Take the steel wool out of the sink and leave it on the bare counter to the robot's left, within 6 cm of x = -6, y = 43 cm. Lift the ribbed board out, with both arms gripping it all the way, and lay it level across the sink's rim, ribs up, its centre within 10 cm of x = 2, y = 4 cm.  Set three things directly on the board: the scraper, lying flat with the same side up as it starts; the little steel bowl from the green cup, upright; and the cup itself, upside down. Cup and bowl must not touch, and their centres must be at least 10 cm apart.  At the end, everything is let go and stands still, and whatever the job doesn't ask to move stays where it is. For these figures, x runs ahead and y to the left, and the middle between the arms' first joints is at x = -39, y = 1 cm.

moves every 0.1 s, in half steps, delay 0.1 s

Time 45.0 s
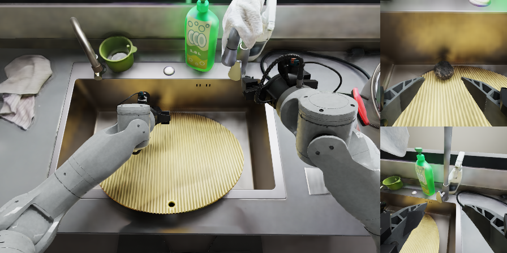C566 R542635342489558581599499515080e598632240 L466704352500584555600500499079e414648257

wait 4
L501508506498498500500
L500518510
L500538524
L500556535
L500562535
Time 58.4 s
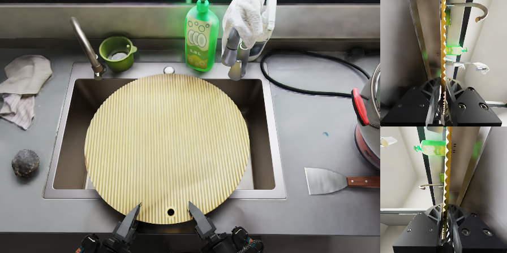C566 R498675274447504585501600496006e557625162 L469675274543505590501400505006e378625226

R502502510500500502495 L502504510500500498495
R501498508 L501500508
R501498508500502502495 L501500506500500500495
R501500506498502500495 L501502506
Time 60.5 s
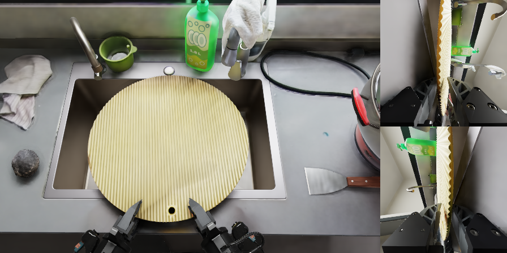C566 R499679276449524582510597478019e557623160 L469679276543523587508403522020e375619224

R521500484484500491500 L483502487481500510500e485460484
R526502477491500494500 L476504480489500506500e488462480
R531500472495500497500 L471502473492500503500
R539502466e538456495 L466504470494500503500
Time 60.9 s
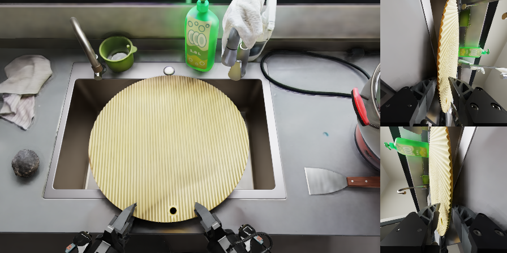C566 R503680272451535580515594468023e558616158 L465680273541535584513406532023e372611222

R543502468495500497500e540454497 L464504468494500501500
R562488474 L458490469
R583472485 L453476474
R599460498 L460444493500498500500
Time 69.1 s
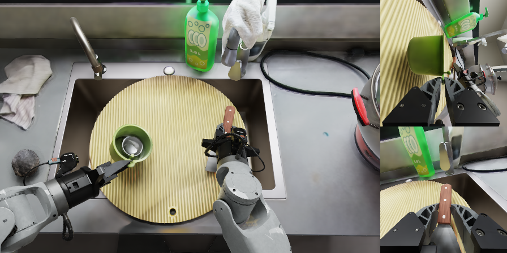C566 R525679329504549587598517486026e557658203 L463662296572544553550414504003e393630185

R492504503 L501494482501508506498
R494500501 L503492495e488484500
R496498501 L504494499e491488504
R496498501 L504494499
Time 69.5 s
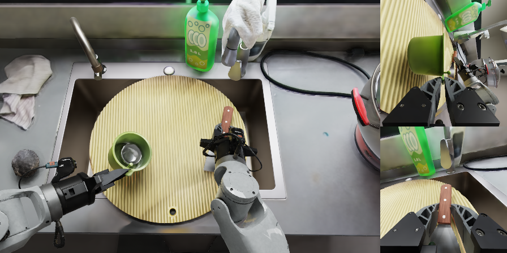C566 R524680330504549587598517487026e557659204 L462663292573548549553415503003e391626184

R496498501 L502492502
R496498499 L502492502
L502494502
hold
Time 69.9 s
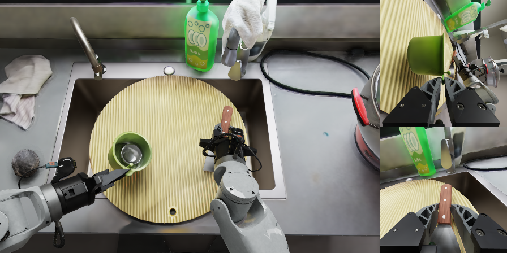C566 R524680330503549587598517487026e557659204 L463662292573547549553415502003e391625184

hold
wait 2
R500500500500500500514
R500500500500500500514
R500500500500500500511
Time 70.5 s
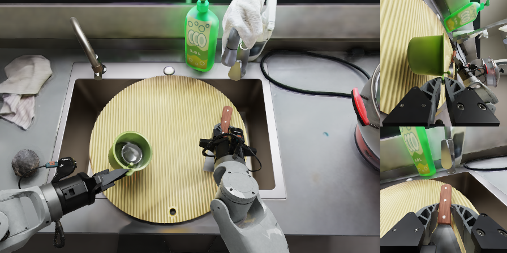C566 R524680330503549587598517487032e557659204 L463662292573547549553415502003e391625184

hold
hold
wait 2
R500492490
R500482478
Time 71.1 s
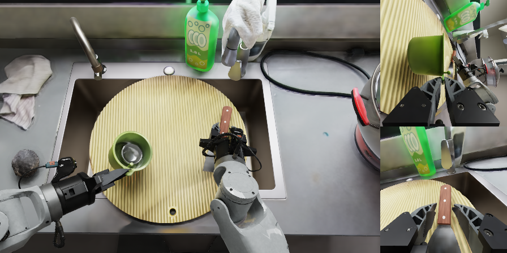C566 R524679330503548588598517487038e557658203 L463662292573547549553415501003e391625184

R492466457494498501500
R485456442490494502500
R451454444477476508500
R423462449464462513500
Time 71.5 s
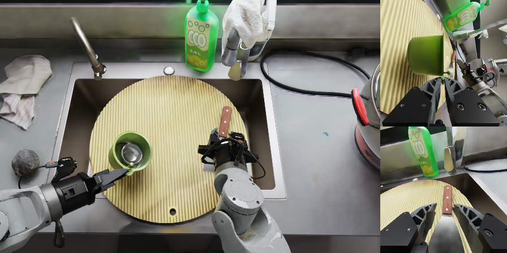C566 R520673320497554584598518491038e556658200 L463662292573547549553415501003e391625184

R419450466462460515492e504526599
R418450473462458515492e560518658
R404454465455446510491e629482726
R384448454445434512495e686412791
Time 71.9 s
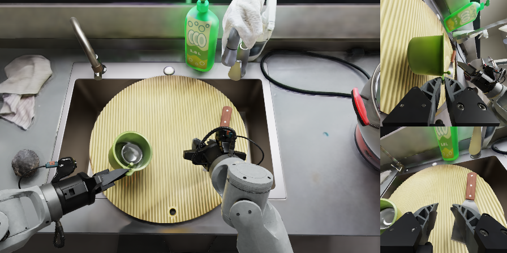C566 R505667313473570567595530507031e556660212 L463662292573547549553415501003e391625184

R378452447439428509493e653392797
R386460444431424503494e603376784
R398468456435432498494e552376749
R403468473440442497500e509384712
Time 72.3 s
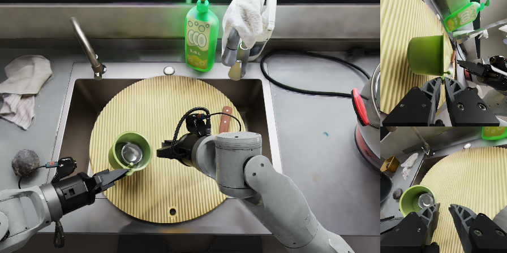C566 R483661306447577536584545529023e569653243 L463662292573547549553415501003e391625184

R413472500457458498495e475402663
R421478523476472500500e456430612
R444490518488484500500
R466498512492492501500
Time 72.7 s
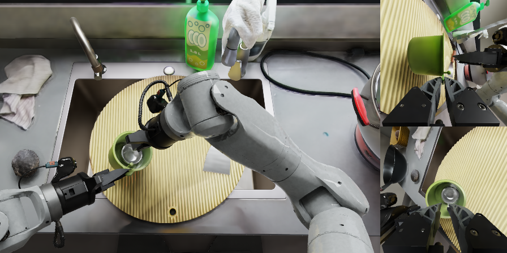C566 R466657304441581498575555537018e567638271 L463662292573547549553415501003e391625184

R485498507e497478519
R496500503e508482513
R505502505
R503502504
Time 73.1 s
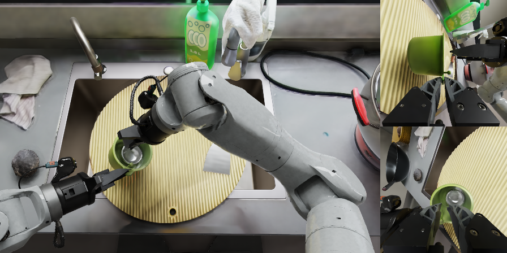C566 R463657305440580494573557538018e565635275 L463662292573547549553415501003e391625184

R503500504
hold
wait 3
R498506500
R494512499
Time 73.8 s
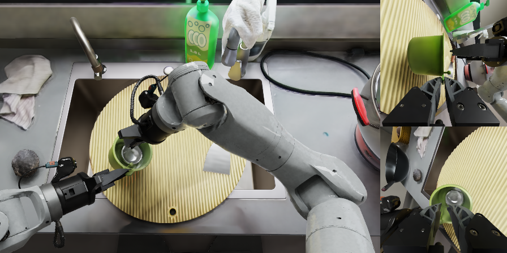C566 R463657306441580495573557538018e565634275 L463662292573547549553415501003e391625184

R485524497e505488507
R480534493e506486509
R484540499
R479540498502498500500
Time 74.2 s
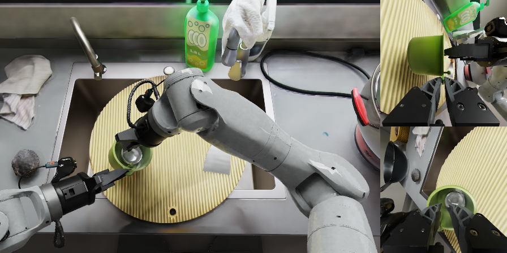C566 R460662306440580495573557538018e565633276 L463662292573547549553415501003e391625184

R474538493e490502502
R476536490e491496506
R483528497
R483524497
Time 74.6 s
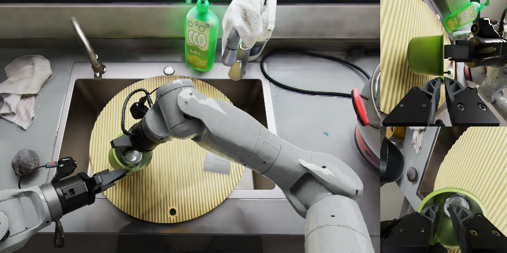C566 R456669305440580495573556539018e563634276 L463662292573547549553415501003e391625184

R487516494
R491514494e497492507
R493506497498500500482e501488508
R500502502500500498482
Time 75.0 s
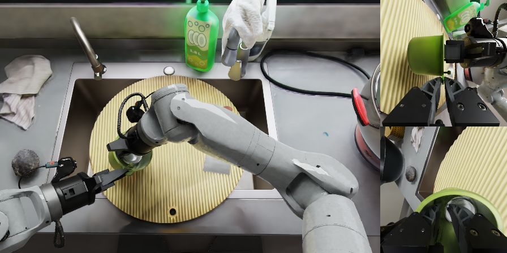C566 R453672304440580495573557539013e562635276 L463662292573547549553415501003e391625184

R500500502500500500493
R502504500500500498495 L504498499
R500504500500500498495
R500504500500500500495
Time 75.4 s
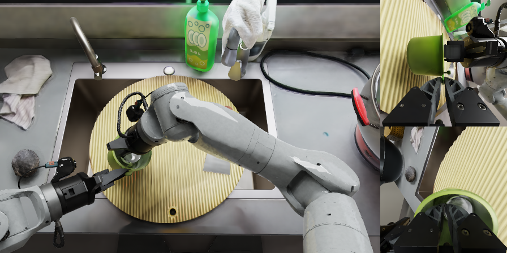C566 R454672305440580494573557538006e562634277 L462662292573548549554416502003e391625184

R504496499
R508488499
R518466499
R526446499
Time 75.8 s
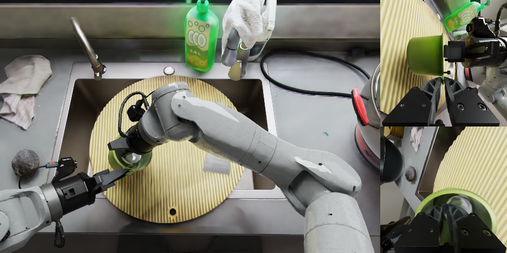C566 R455670304441580494573557538004e564632277 L463662292573547549553415501003e391625184

R537426503e538452517
R544416506e546442516 L494506501
R538434509 L496506501
R523454506 L496506501
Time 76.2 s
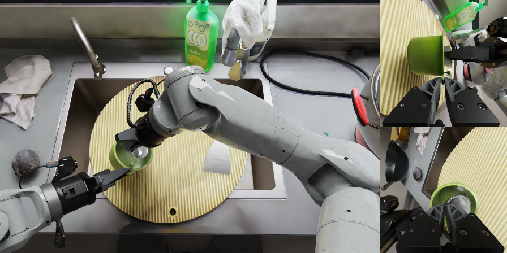C566 R462657304440580493573557538003e570625279 L463661292574546549553415501003e391625184

R511476502 L496504501
R502490502 L498502500
R500496500
R500496498
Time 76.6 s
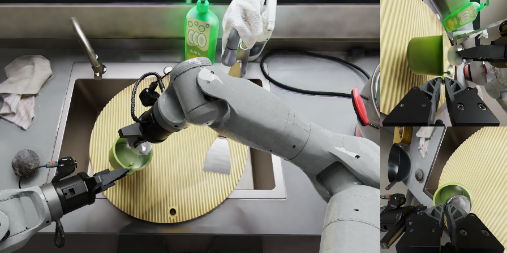C566 R464654305440580494573557538003e572622280 L463662292573547549553415501003e391625184

R500496498
hold
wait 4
R514502497505494493498
R528504495508488488498
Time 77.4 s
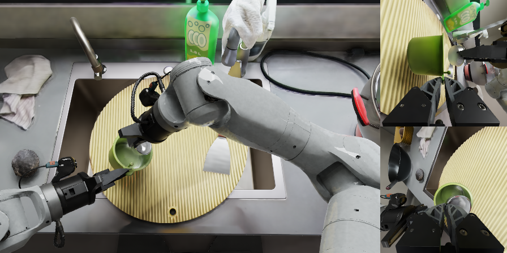C566 R465653304441581494573556539003e573621280 L463662292573547549553415501003e391625184

R557506487516474479498 L490500500509502504498
R584510482523464469498e538428509 L479500498518504509498e495476487
R588516484528458462498e533416512 L455502496536510518498e506466466
R587524484531454458498 L432506494552514529498
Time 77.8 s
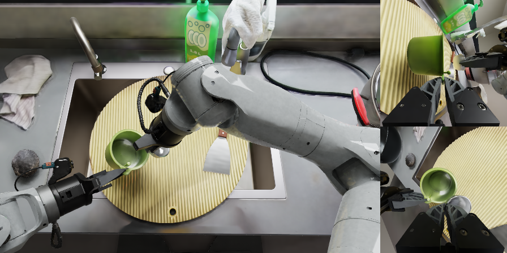C566 R478655302457590495571538560003e577612281 L460661292573545552558419489003e391623182

R565536480530450456498 L429506499554512529498
R547548477530448454498e470346534 L437506499550514529498
R540556484534448451498 L446508506553518535498
R528560487534448453498 L454508513556520540498
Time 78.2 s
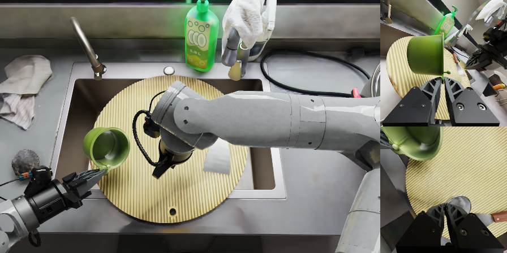C566 R489663298486599506551502586003e574592286 L447662292570538561570446453003e393617176

R516560485522460465498e420458527 L467506518559524546498
R510552486514474475498 L473506521560526550498
R508544497508488486498 L482506526558526550498
R504538499503494495498 L487506529556526551498
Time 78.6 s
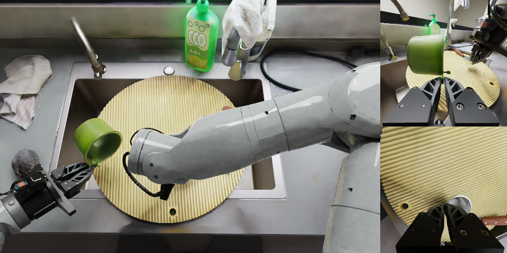C566 R492674295505598520526480594003e561583291 L440663296568535565569500428003e390616179

R504530499e482488503 L494504534558528552498
R503522495e478468502 L497504537559528554498e493528528
R505506507 L499504537557526553498e497532527
R503502506 L499502539556524551498
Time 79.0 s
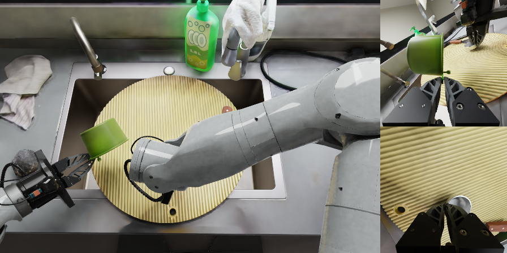C566 R492679295505598520525479595003e557581292 L438665303567534565541556428003e388620184

Re481468497 L501504536556526551498
Re477458496 L501502536556528551498
R506498509 L499504537554526551498
R505500505 L499506539557526553498
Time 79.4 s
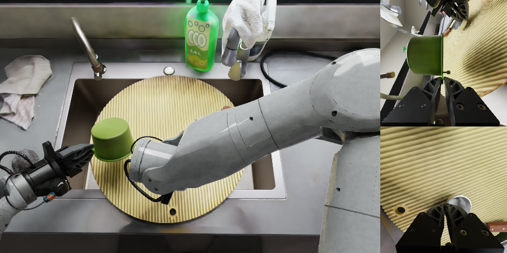C566 R492679295505598520525479595003e555576292 L438666310567534566499590456003e388626190

Re477464494 L502510534546522542498
Re470452493 L502514530534516532498
R503498508 L502518520522510520498
L503520514512506512498e486496521
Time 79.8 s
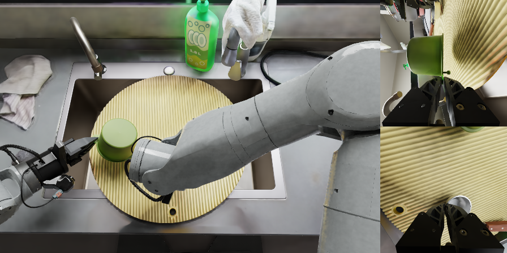C566 R492679295506598521524478595003e552572291 L437669317566533567466593487003e390633194

Re476466492 L503518508505504507498e481488516
Re472458491 L503514504501504506498
R503498506 L500508502
hold
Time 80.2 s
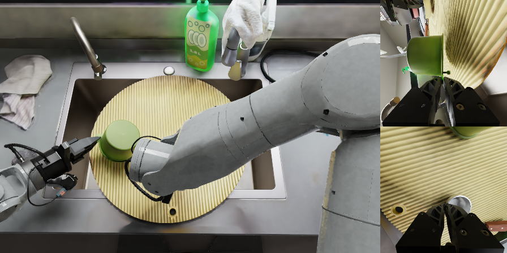C566 R492679295506598521524478594003e550568290 L438672318566534567461592492003e388632197

hold
hold
hold
hold
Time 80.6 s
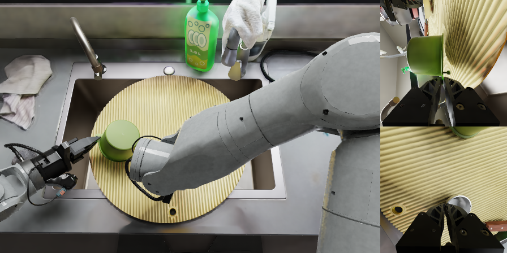C566 R493679295506598521525478595003e549567290 L437672319566534567461592492003e388632197

hold
hold
hold
R500500500500500500514 L500502500498500500514
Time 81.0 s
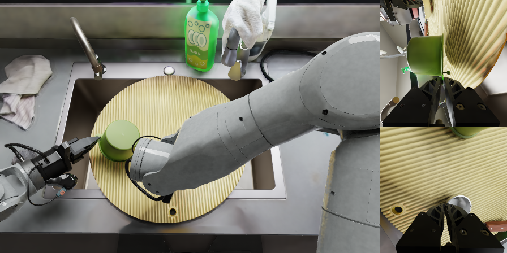C566 R493679295506598521525478595003e549567290 L437672319566534567461592492003e388632198

R500500500500500500505 L498504500496498501505
R500498498500500500510 L496512501490496502509
R500494498500500500507e482472491 L494518501486496503505
R499474494500500500508e483454483 L490520500484498503518
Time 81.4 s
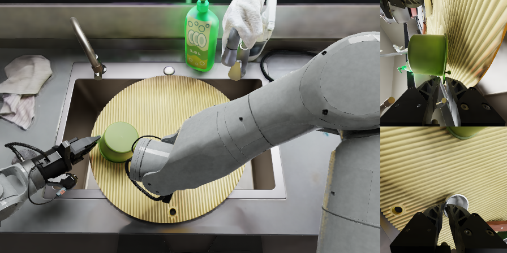C566 R492679295505598521525479594012e549566289 L437674319565538566460591487012e387632198

R501454494 L486520501484496503514e481482516
R512440490500500500508 L474510501491498504508e481478510
R526430487500500500507 L463502497
R551428491500500500516e562438450 L450484493498498500506
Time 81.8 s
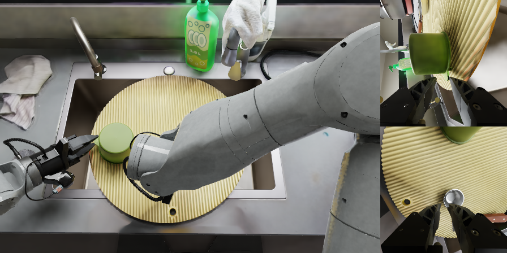C566 R494670293506598520525479594021e550557285 L433676319563544563459589479027e384628200

R568428492500498500513e580440438 L446470492498498500506
R561448499502500500512 L441442487498500502516e477448484
R538466499502502500506 L434422482500500502513e478438478
R520486496e505470473 L450438485500500502512
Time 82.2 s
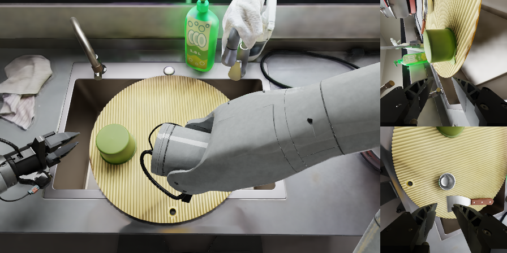C566 R505658292506598520525479594037e562547276 L422667317564544563460589478041e382623198

R506494497e483468477 L470462489500498502506
R504498501 L487484494
L495494497e494486499
Le492486501
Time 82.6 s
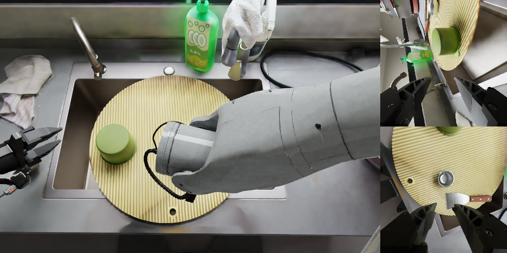C566 R506657292506598520525479594039e562543273 L417660315563544564459589479050e380618195

hold
hold
hold
hold
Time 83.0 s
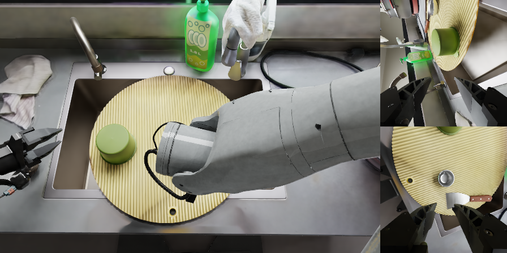C566 R506657292506598520525479594039e562543273 L417660315563545564459588478050e380616195

hold
hold
hold
hold
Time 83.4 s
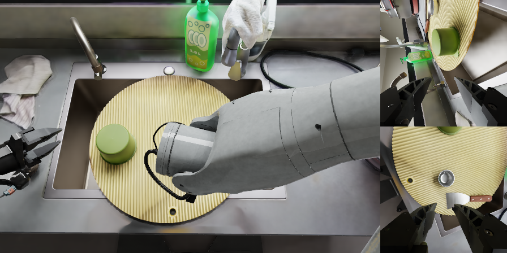C566 R506657292506598520525479594039e562543273 L417660315563545564459589478050e380616195

hold
hold
hold
hold
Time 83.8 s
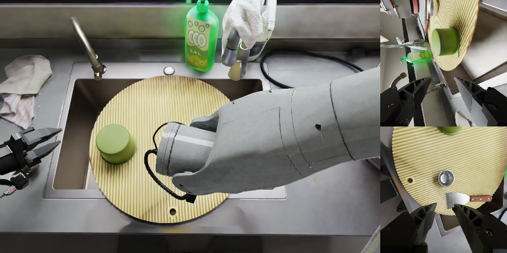C566 R506657292506598520525479594039e562543273 L417660315563545564459589478050e380616195

hold
hold
hold
hold
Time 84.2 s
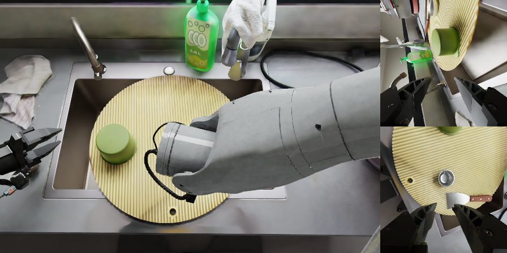C566 R506657292506598520525479594039e562543273 L417660315563545564459588478050e380616195

done
